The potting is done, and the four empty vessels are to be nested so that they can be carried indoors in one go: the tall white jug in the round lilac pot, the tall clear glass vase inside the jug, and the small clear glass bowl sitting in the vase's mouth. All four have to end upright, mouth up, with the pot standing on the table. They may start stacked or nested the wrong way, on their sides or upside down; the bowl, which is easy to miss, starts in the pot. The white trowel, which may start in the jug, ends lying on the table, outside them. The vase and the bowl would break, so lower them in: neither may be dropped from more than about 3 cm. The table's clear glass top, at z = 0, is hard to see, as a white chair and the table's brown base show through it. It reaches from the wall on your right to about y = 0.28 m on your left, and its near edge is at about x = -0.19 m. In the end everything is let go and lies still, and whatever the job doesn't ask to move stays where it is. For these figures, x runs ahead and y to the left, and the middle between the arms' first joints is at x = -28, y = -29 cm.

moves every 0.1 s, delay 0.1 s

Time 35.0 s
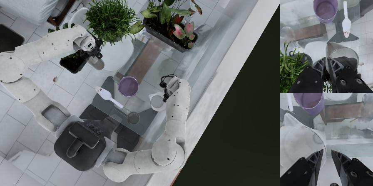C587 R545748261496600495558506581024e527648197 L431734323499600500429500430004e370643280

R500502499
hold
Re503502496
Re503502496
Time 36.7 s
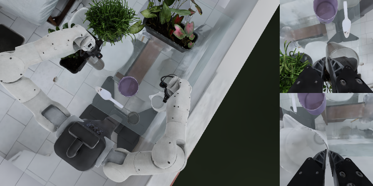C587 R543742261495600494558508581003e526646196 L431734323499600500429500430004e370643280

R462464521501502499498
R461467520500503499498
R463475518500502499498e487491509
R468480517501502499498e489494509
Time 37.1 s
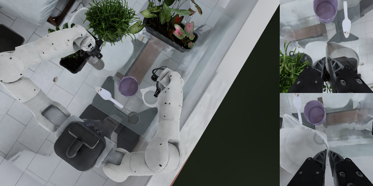C587 R529728268496600495562507578003e520640198 L431734323499600500429500430004e370643280

R471485515
R470487515500502500498
R468489517500503500498
R468491517500502499498
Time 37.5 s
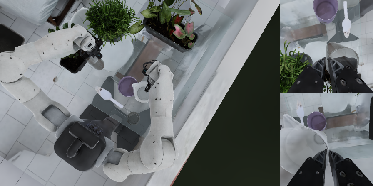C587 R517723274495600495565506575003e515639202 L431734323499600500429500430004e370643280

R467496516500502499498
R467499516500502500498
R469501515500502500498
R480501510
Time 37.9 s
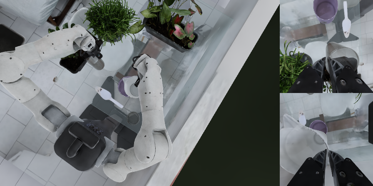C587 R504721281496600496568506573003e510638208 L431734323499600500429500430004e370643280

R484502507e483496510
R485502508500501500498e481496510
R485500508500501499498
R487500507
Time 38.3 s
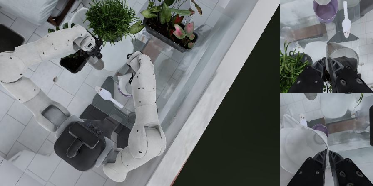C587 R496722284495600496570506572003e504637212 L431734323499600500429500430004e370643280

R490500506
R491501505500501500498e485497506
R492500504e483495505
R495499504
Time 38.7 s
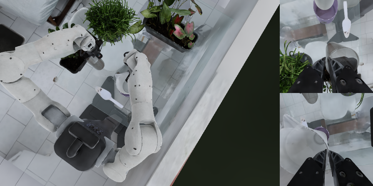C587 R493723286494600496570507571003e501637214 L431734323499600500429500430004e370643280

R494498504
R494499504
R494500503500501500498e486497504
R496500502e487497503
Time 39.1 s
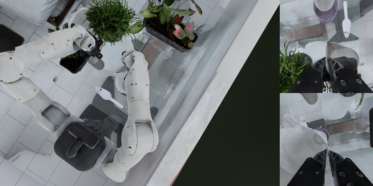C587 R491723287495600496570507571003e498637215 L431734323499600500429500430004e370643280

R500498501
R500497501
R500498501
hold
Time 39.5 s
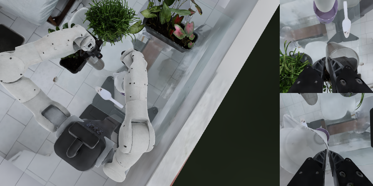C587 R491723287495600496571506570003e496637216 L431734323499600500429500430004e370643280

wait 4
R499515500
R498530500499500501498
R496535497497500503498
R497532497498500502498
R499527497
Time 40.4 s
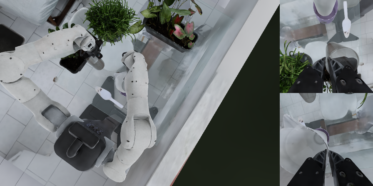C587 R490732288495600496571507570003e497639218 L431734323499600500429500430004e370643280

R498522497e497506507
R499518498e495504507
R500515498
R499512498
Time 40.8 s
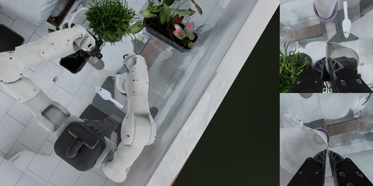C587 R490741288494600495571507570003e497642221 L431734323499600500429500430004e370643280

R499510498
R499509498
R499508498
R499509498e494502504
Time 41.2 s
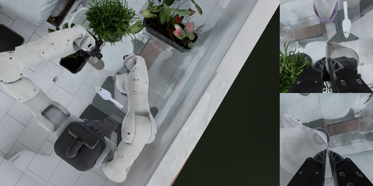C587 R490744288494600495571508570003e497643222 L431734323499600500429500430004e370643280

R499509498e494501504
R500507498
R499503499
R500502499
